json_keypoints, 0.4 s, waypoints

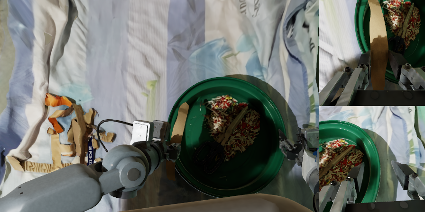R 311 -383 110, 71 0 -70, 0 -100 0, 52. L 309 -54 128, 29 -41 -86, -34 -89 31, 31. Camera 103 12 1201, 29 -4 -96, -12 -99 0
{"right": {"points": [225.4, -383.2, 194.7, 310.6, -347.2, 110.1, 310.6, -419.4, 110.2]}, "left": {"points": [274.0, -4.4, 231.5, 300.0, -76.3, 135.6, 317.4, -31.5, 120.0]}}

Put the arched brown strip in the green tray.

{"right": {"points": [225.6, -382.9, 194.8, 310.7, -347.3, 110.1, 310.7, -419.2, 110.3]}, "left": {"points": [267.9, -166.1, 220.4, 295.7, -226.6, 120.1, 303.5, -209.3, 113.8]}}
